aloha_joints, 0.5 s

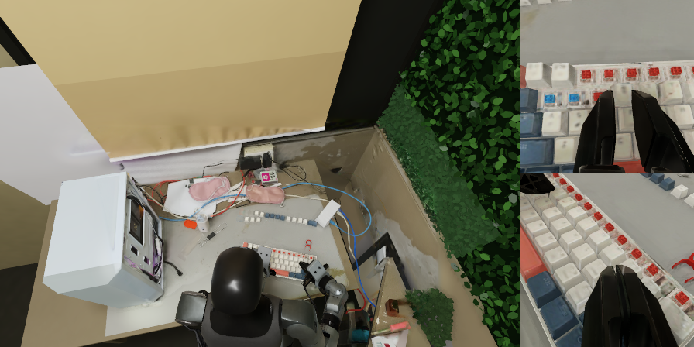R joints 7 -20 -20 0 4 -9 67, 207 -187 39, 62 66 -42, 74 -67 3, 0. L joints -21 4 -52 -18 -44 40 69, 231 -49 38, 75 -16 -64, -20 -98 2, 13. Camera -83 -43 1145, 52 3 -85, 7 -100 1
[-0.361, 0.077, -0.915, -0.318, -0.773, 0.693, 1.197, 0.16, 0.120, -0.343, -0.343, 0.005, 0.076, -0.157, 1.175, 0.00]

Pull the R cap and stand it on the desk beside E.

[-0.384, 0.040, -0.892, -0.326, -0.798, 0.757, 1.240, 0.00, 0.130, -0.343, -0.338, 0.010, 0.068, -0.138, 1.173, 0.00]
